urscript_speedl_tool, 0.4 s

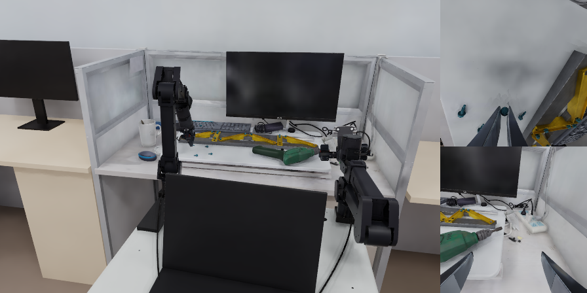R 459 482 1133, 21 11 97, 98 -11 -19, 88. L -126 555 1350, 16 96 22, -12 -20 97, 9. Camera 593, 0 39 92, 100 -1 0

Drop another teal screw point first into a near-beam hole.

speedl(in_tool([0.000, 0.000, 0.000, 0.00, 0.00, 0.00]), a=5) # right
rq_move(0) # right
speedl(in_tool([-0.093, 0.036, -0.010, -0.26, 0.25, 0.61]), a=5) # left
rq_move(255) # left
